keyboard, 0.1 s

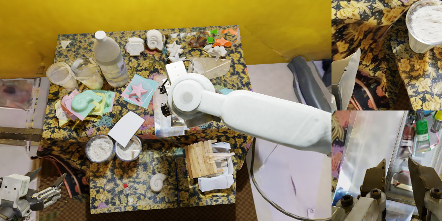R 19 676 266, -11 95 29, 95 1 32, 20. L -319 622 55, 13 74 66, 98 0 -20, 74. Camera 858, 0 93 36, 100 0 0

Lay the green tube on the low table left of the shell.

R> d2 f4 w6 x1
